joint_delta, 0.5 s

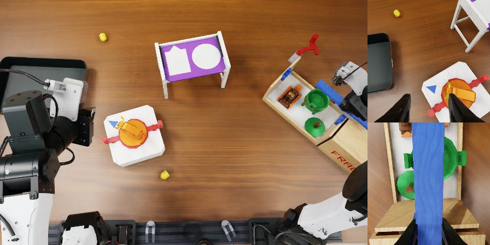R joints -32 102 86 -70 -11 -75, 311 -401 150, 16 14 -98, 67 -74 1, 20. L joints 8 54 56 -49 14 15, 268 240 249, 69 -18 -71, -25 -97 0, 36. Camera 29 22 903, 30 0 -95, -1 -100 0

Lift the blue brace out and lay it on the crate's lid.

R370486464474484351488 L500500500500500500501
